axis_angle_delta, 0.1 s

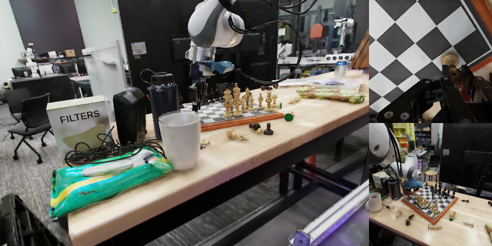R 559 155 68, 11 11 -99, -54 84 4, 21. Camera -68 576 266, 82 -47 -32, -52 -85 -8

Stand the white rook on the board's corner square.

position: 0.5 0.4 0.0; rotation: 0.64 -0.29 0.71 1.9; gripper: 0.0
